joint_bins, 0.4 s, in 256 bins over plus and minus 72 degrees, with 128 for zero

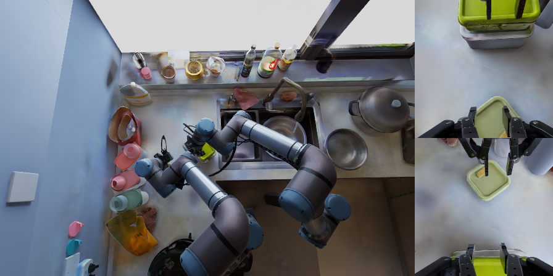R joints 124 -53 83 -125 -73 106, 475 363 175, -9 28 -96, 95 33 0, 40. L joints 117 -71 113 -133 -104 -81, 443 522 155, 13 -19 -97, -94 -33 -6, 40. Camera 238 345 1339, 24 -7 -97, -28 -96 0

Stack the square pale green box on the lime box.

138 162 74 156 125 97 116 139 135 140 99 132 99 111
